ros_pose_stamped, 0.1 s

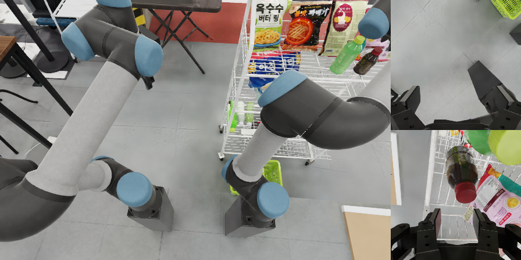R 540 -646 190, 19 -49 -85, 97 24 8, 39. L 326 244 140, 1 -3 -100, -67 -74 1, 85. Camera -190 17 701, 50 3 -86, 8 -100 0
right_pose: {position: {x: 0.5395, y: -0.6461, z: 0.1897}, orientation: {x: 0.602, y: 0.750, z: -0.137, w: 0.236}}
right_gripper: {position: 0.0390}
left_pose: {position: {x: 0.3262, y: 0.2442, z: 0.1402}, orientation: {x: 0.932, y: -0.362, z: 0.010, w: 0.010}}
left_gripper: {position: 0.0849}

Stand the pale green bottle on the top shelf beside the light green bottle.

right_pose: {position: {x: 0.5181, y: -0.6488, z: 0.2006}, orientation: {x: 0.521, y: 0.779, z: -0.146, w: 0.317}}
left_pose: {position: {x: 0.3262, y: 0.2442, z: 0.1401}, orientation: {x: 0.932, y: -0.362, z: 0.009, w: 0.010}}
left_gripper: {position: 0.0850}
